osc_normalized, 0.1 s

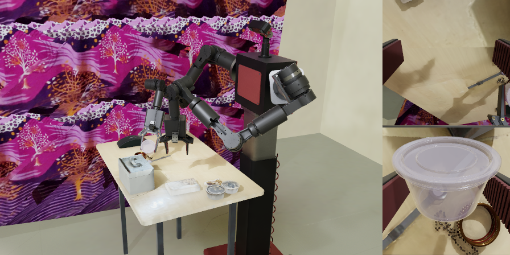R 517 -143 75, 32 35 -88, 88 -45 14, 68. L 434 103 148, -15 -32 -94, 91 -42 0, 86. Camera 939 1675 880, -32 -88 -34, -94 34 0

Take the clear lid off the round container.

[-0.060, 0.044, -0.004, 0.158, -0.042, 0.029, -0.53, 0.000, 0.000, 0.000, 0.000, 0.000, 0.000, -1.00]
